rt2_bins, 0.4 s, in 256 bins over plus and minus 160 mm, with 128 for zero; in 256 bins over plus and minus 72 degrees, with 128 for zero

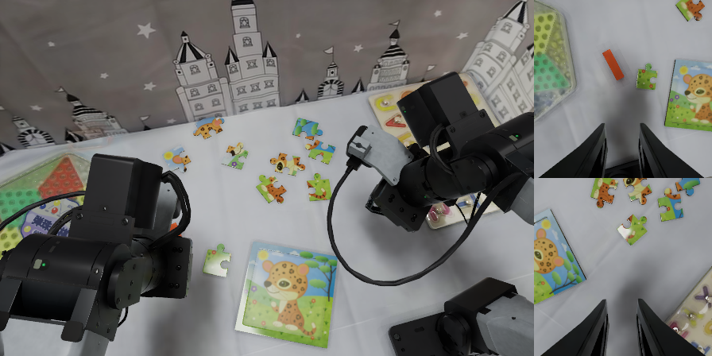R 201 -151 124, 27 24 -93, 65 -76 -1, 28. L 179 163 153, 29 -9 -95, -32 -95 -1, 30. Camera 7 67 684, 43 -11 -90, -25 -97 0

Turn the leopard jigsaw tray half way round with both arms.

0 107 166 75 126 130 157 185 95 88 71 130 135 116 187
